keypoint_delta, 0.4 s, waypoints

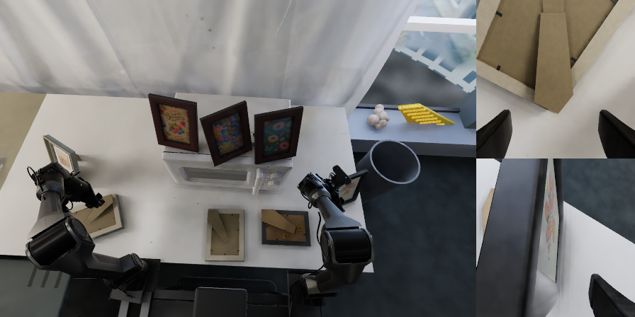R 380 894 276, 64 77 7, 36 -22 -91, 58. L -506 879 264, 4 100 3, -80 1 60, 69. Camera 992, 2 90 43, 100 -2 0

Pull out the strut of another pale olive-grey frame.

R472465496498502504502500496 L500500499497500504504501498
